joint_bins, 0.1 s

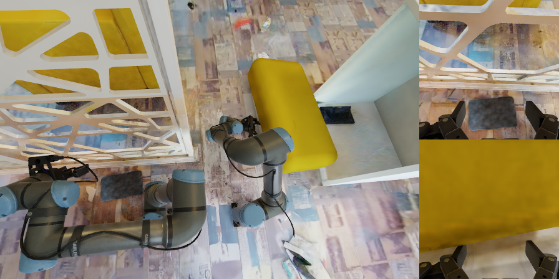R joints -72 -126 -107 -85 32 144, 533 -457 33, -14 -93 -33, -99 15 -1, 87. L joints -1 -61 -102 -106 62 86, 267 517 427, 50 -1 -87, 3 -100 3, 87. Camera 71 -1 1217, 33 -6 -94, -9 -100 4

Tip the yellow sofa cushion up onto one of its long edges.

128 128 126 132 126 130 255 128 128 128 128 128 128 255
